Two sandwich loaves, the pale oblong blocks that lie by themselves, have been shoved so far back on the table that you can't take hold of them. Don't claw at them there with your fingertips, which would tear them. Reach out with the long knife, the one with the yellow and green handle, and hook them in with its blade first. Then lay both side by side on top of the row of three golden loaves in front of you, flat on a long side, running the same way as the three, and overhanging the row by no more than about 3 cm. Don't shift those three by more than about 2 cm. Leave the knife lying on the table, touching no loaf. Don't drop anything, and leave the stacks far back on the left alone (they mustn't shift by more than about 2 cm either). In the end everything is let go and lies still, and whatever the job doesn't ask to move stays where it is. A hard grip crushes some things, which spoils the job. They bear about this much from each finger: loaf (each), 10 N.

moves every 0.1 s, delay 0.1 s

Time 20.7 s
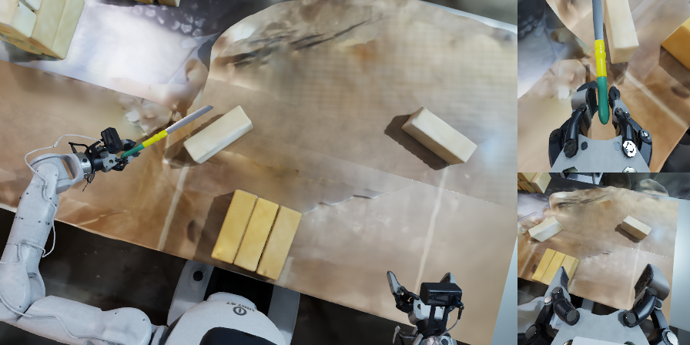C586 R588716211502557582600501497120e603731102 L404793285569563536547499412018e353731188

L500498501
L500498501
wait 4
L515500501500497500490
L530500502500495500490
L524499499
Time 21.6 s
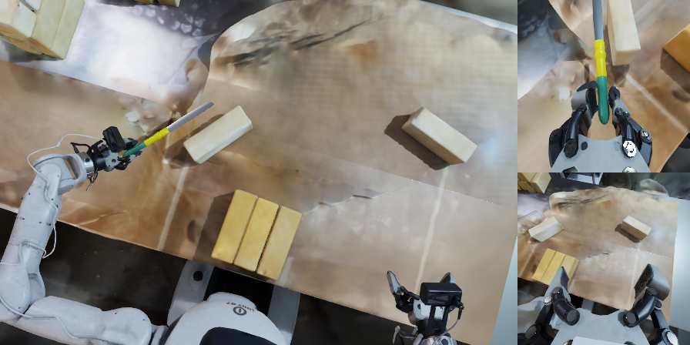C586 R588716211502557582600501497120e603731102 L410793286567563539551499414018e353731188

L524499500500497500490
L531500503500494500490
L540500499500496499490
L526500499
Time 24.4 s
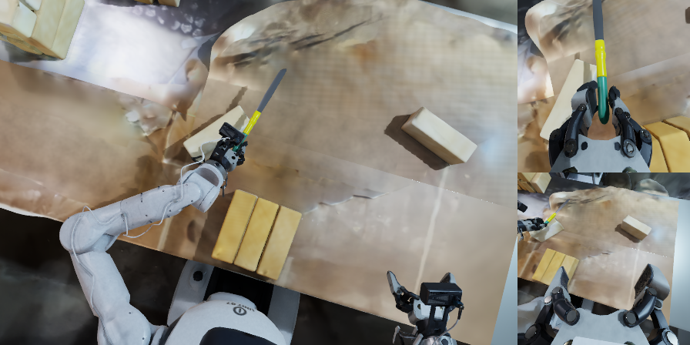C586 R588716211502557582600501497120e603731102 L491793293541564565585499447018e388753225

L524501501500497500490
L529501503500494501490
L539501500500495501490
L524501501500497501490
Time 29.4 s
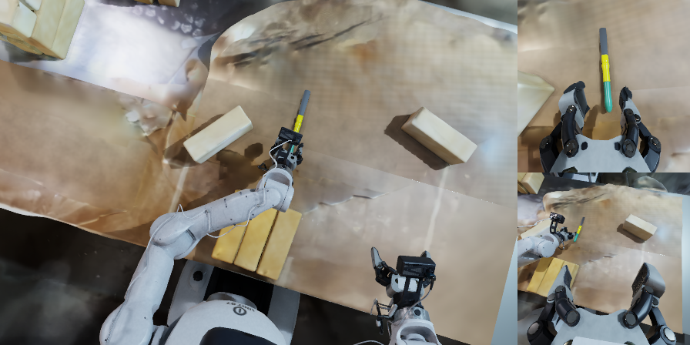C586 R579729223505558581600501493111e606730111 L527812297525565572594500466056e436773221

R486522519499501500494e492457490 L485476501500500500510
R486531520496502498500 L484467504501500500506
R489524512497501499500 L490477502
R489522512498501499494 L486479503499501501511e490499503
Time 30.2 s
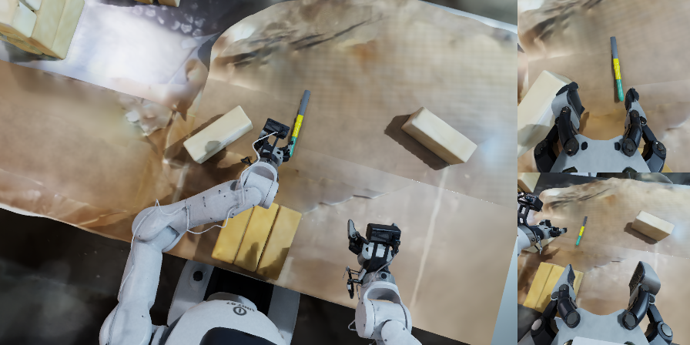C586 R569746237508559580599502489101e603710119 L514794298526568568593502463076e425769226

R486523518499502500493 L479494501493506505508
R482529520 L473490505493506506505
R488520513 L483491504496503503500
R489520513498501499494e492484526 L484494504496503503507
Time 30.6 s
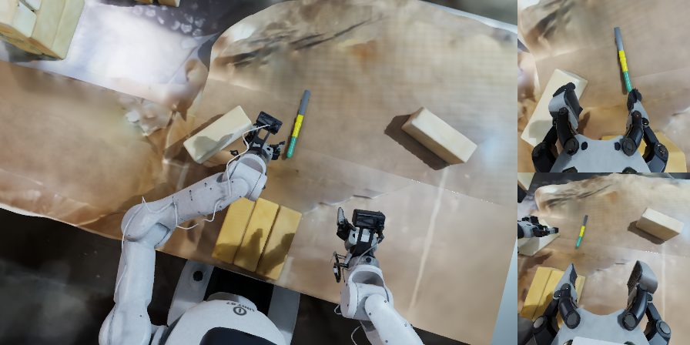C586 R564754243509560579599502487094e601704130 L506792299526576560590504456084e420764229

R487522519499502500494e489481534 L481499501494506505507
R484528520498501499500 L476497505494505506500e483479509
R490520513 L484498503495503504500e486479508
R488519513498501500494 L482497506497504505506
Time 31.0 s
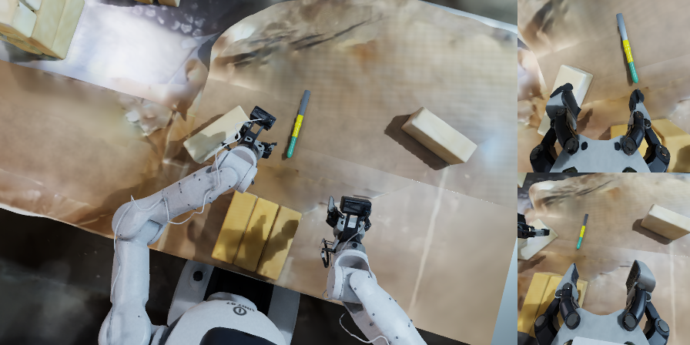C586 R558762250511561579599501485089e597699142 L499792298525582551586505449090e415760230

R486522519499502500494e486492536 L480499503494506505506
R482527521499501500500e482492541 L476499504493505506500
R490519513 L484497504496503504500e490480505
R490519514498501500494 L484497503496504504506e489477505
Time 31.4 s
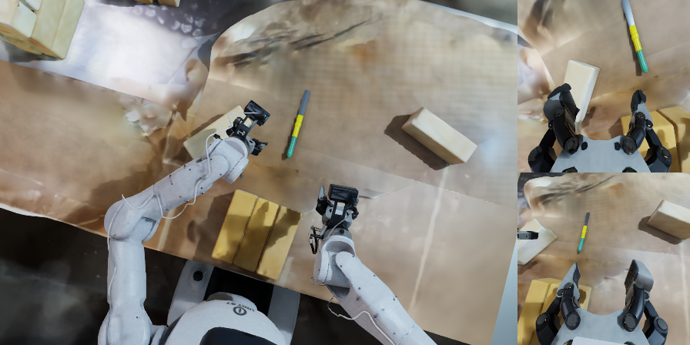C586 R553770257513561578598501482083e592698155 L493792298524588541581505441096e412754232

R486522520499502500494 L477498504495505506506
R482527521e476499539 L475498504493505506500
R488520513e478492525 L484499503495503504500
R491518514499501499493 L484498503496503504507e494479503
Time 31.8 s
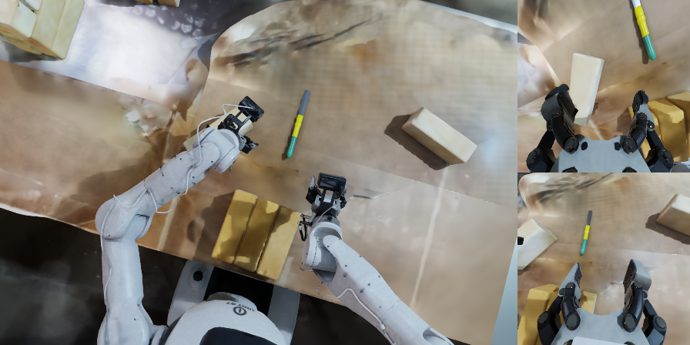C586 R548779264514562577598501481078e586699168 L485792299520592533576506435101e410747234

R489522519499503500493 L480499501494506505507e494474504
R483527521 L473497507494506507500
R488519513e477500522 L481498505496503505500
R488518513499501500494e473498521 L484498503496503504507
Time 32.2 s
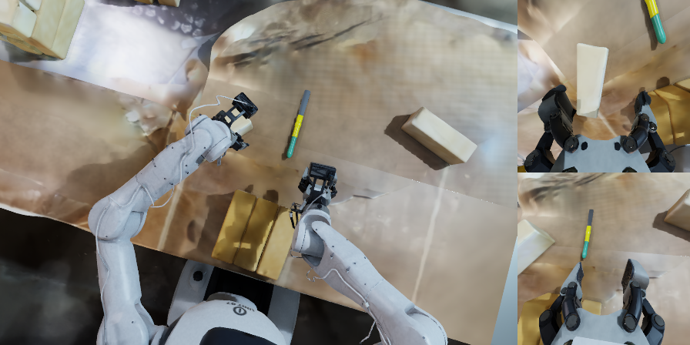C586 R542787271515563576598502479071e578702178 L478791300517596524571505429108e409740235

R489520519499502498494 L481499500493506506507e502481502
R485526522499502499500 L477499502493506506500e503477502
R488518514 L482497505497503505500
R488518514499501500494e478508517 L482498503496503505506
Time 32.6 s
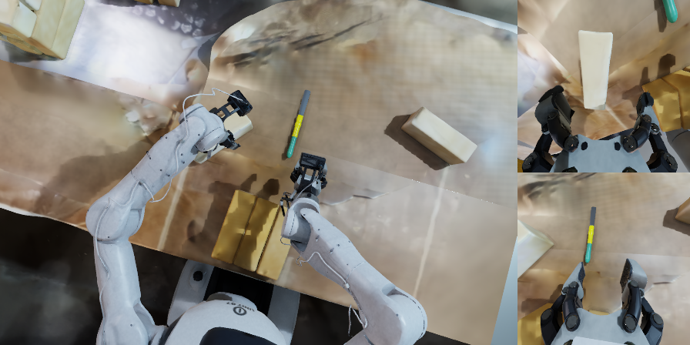C586 R538795278518563575597500476066e569705187 L471791300512598514564503424114e410734235

R486521519499502500494e472511520 L480499501493506506506
R485524520 L477498503494505506500
R490519514 L481497505497503505500
R492516511499501500494 L490498503499501503500
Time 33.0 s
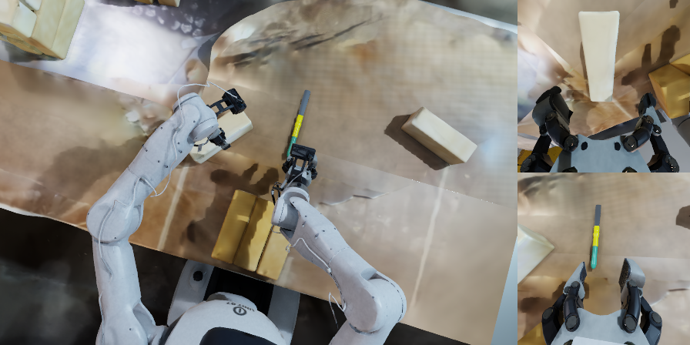C586 R533803285520564575597500474061e560710193 L464790300507600505558500419120e412728235

R492515511500502500494e481509510 L496499501
R492514510e481508509 Le502487499
R494511508 Le503485499
R496509507 L495499502
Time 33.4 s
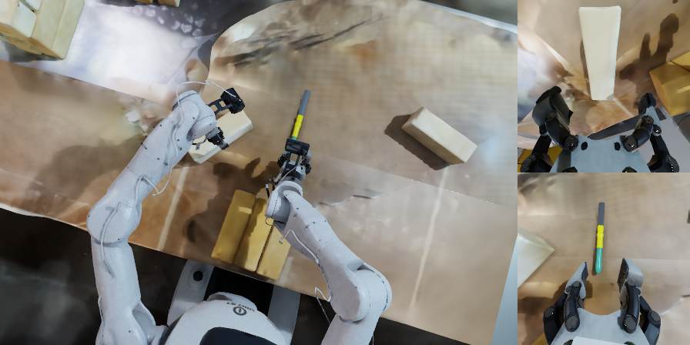C586 R530807289521563574596500473055e555714197 L463790300506600505558500419120e413725235

R496508505499501500500
R497506504 L502499499
R497505503 Le504487499
R497505503 Le505485498
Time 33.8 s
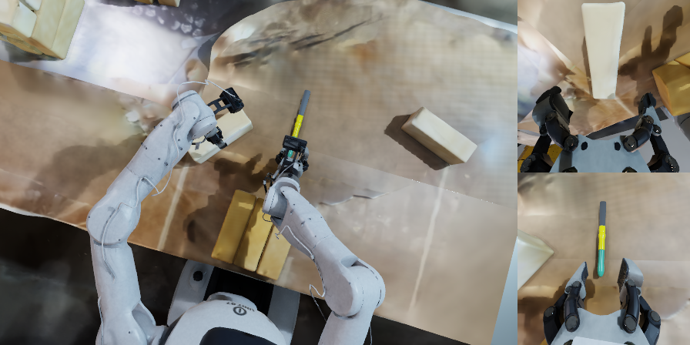C586 R528810291521564574596500472055e552716198 L464791300507600504558499419120e413724235

R497505503e490500502 L496499502
R498505503e490500502
R499502503
hold
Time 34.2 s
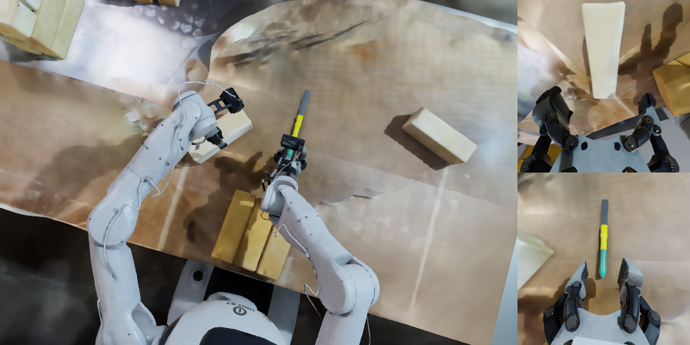C586 R527811293522564574596500472055e550717199 L463790300505600505558501419120e414721235

Le504492499
Le504493499
L498499501
hold
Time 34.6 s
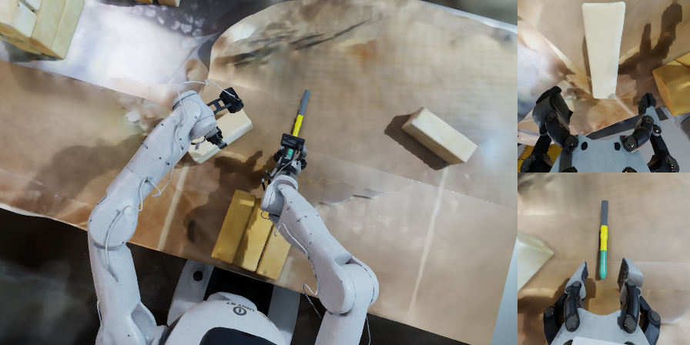C586 R527811293522564574596500472055e549717199 L463790300505600505558501419120e414719234

hold
hold
hold
hold
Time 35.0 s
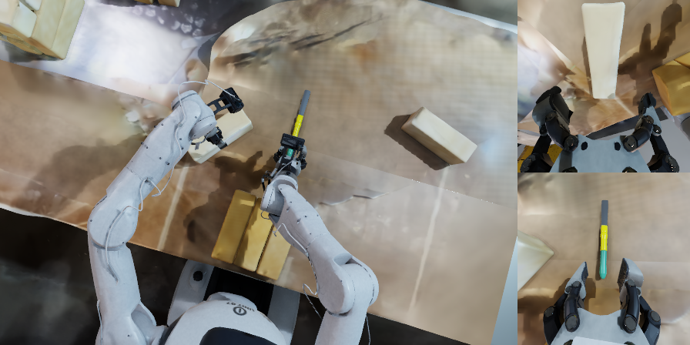C586 R527811293522564574596500472055e549717199 L463790300505600505558501419120e414719234

hold
hold
R501515503
R502526506499501501500
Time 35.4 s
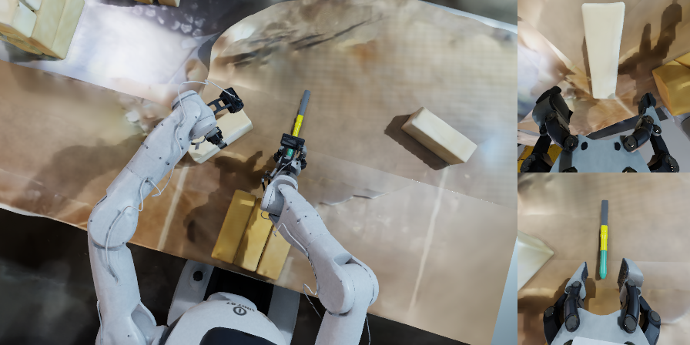C586 R527813293521564574596501472055e549719199 L463790300505600505558501419120e414719234

R502523504
R501517505
R501516505
R501517503
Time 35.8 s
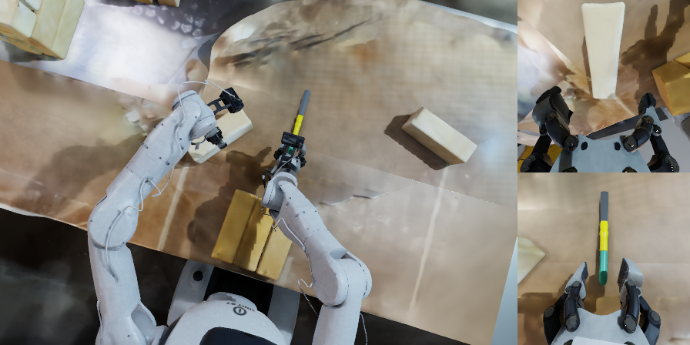C586 R528822295522565573596501471055e547726201 L463790300505600505558501419120e414719234

R501514503
R500511503
R500509502
R500507502
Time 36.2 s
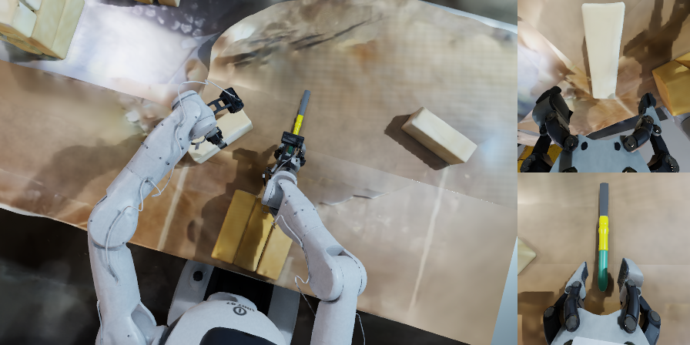C586 R528826296522565573596501471055e546730202 L463790300505600505558501419120e414719234

R501506501
R501505501
R500505502e493502501
R500505502e492502501
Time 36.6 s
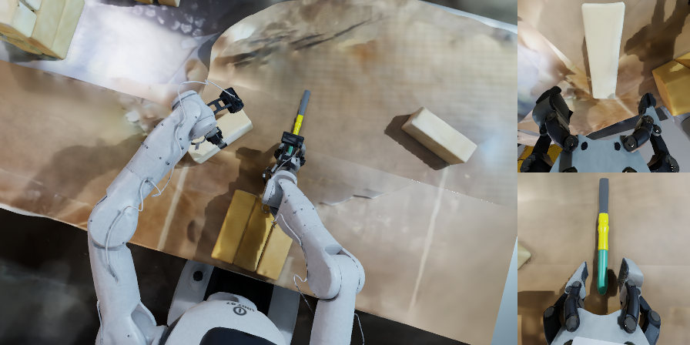C586 R528829297521565573596501471055e545732202 L463790300505600505558501419120e414719234

R501503501
hold
hold
hold
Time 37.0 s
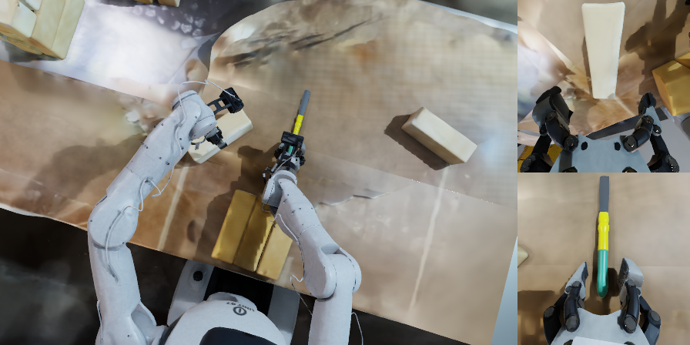C586 R528830297522565573596501471055e544733202 L463790300505600505558501419120e414719234

hold
R500500500500500500460
R500500500500500500460
R500500500500500500460
R500500500500500500477
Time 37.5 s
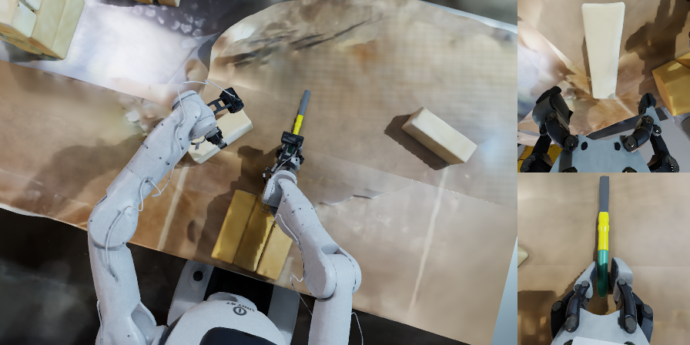C586 R528830297522565573596501471017e544732202 L463790300505600505558501419120e414719234

R500500500500500500484
R500500500500500500484
R500500500500500500484
R503485499
R507469497
R512451498
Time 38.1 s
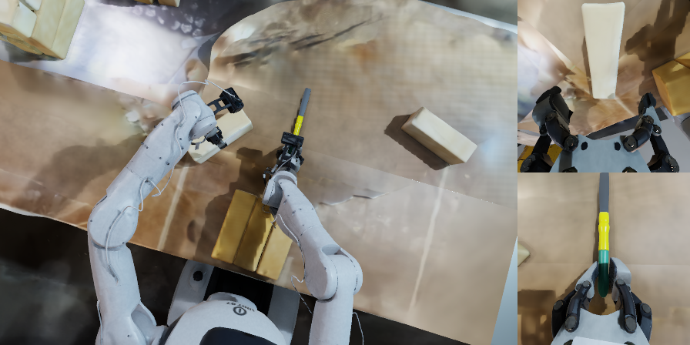C586 R529825296521566572596500471017e545727201 L463790300505600505558501419120e414719234

R513443498
R517441496
R520442494
R531450489
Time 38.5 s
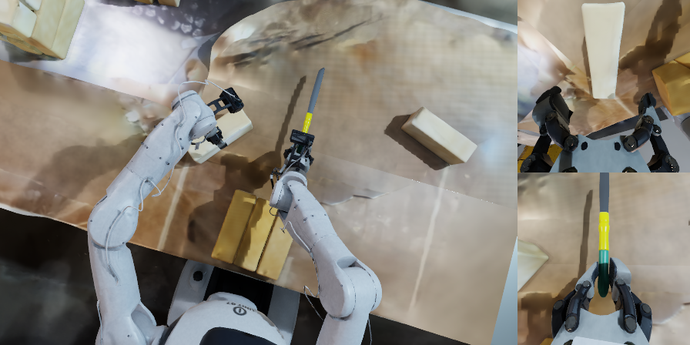C586 R536804293522566572596500471018e552711195 L463790300505600505558501419120e414719234

R539457486
R541475484
R537487485501500499490
R534494485
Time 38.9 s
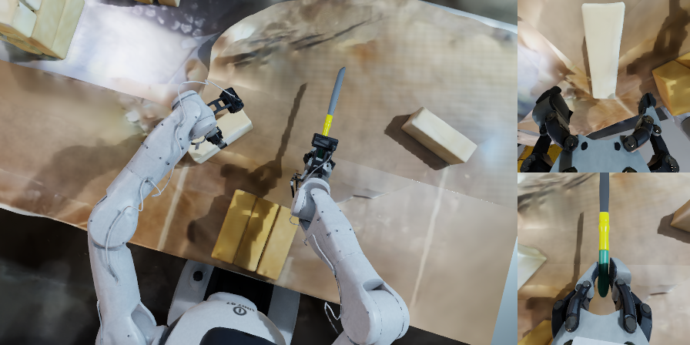C586 R550793288521565573596500472018e561699187 L463790300505600505558501419120e414719234

R524495491
R524496491501500500490
R528498488
R537499485
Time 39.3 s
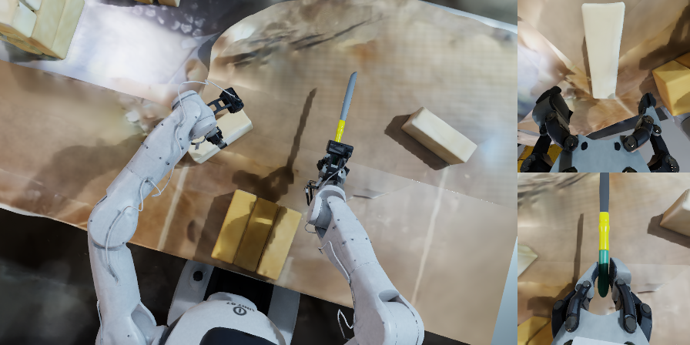C586 R559792284520565573596501473018e566697183 L463790300505600505558501419120e414719234

R523498491500500500490
R523498491
R528498488501499500490
R537500484
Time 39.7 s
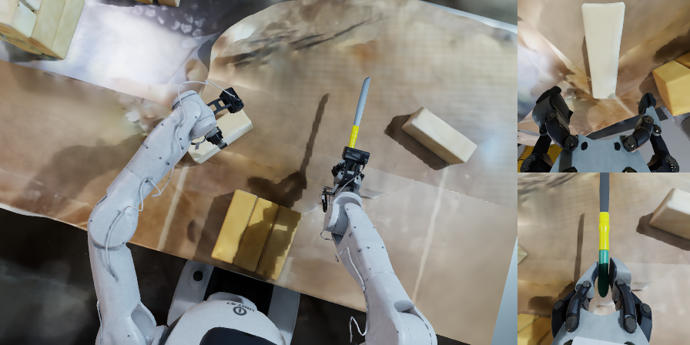C586 R572792279520565574596501473018e572695178 L463790300505600505558501419120e414719234

R524499490
R524498491
R528498488501498500490
R537500485
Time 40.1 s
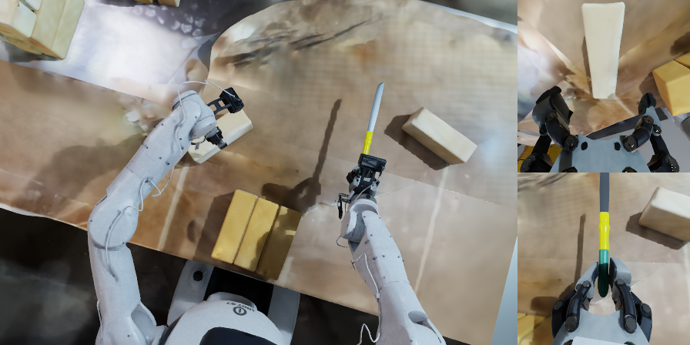C586 R583792275519564574597501475018e577695173 L463790300505600505558501419120e414719234

R524500490
R523499490
R528498488
R537499485e518503481
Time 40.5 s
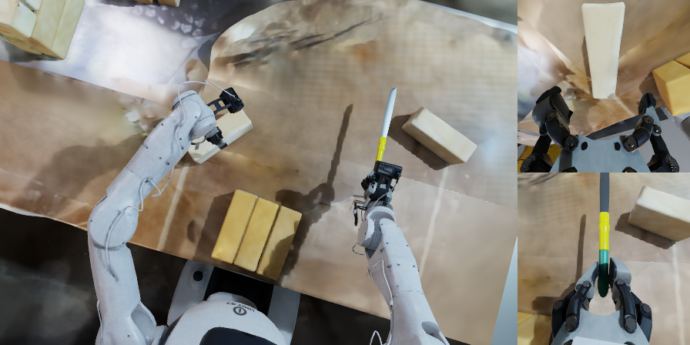C586 R594793270519564574597501475018e582695168 L463790300505600505558501419120e414719234

R524498491e513503486
R523497492
R528498489501499500490
R538498485
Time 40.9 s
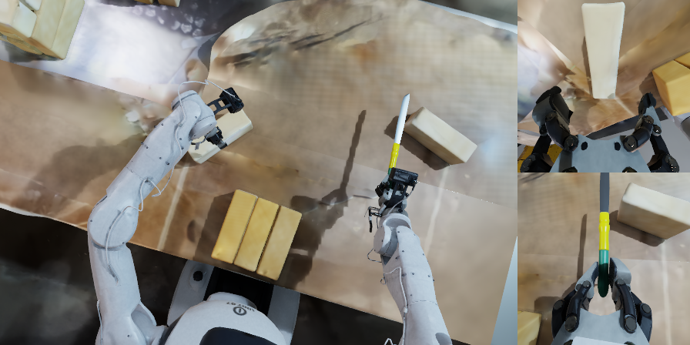C586 R604793265518564575597501476018e586696163 L463790300505600505558501419120e414719234

R525498490
R524498492
R528498489500499499490
R537499485
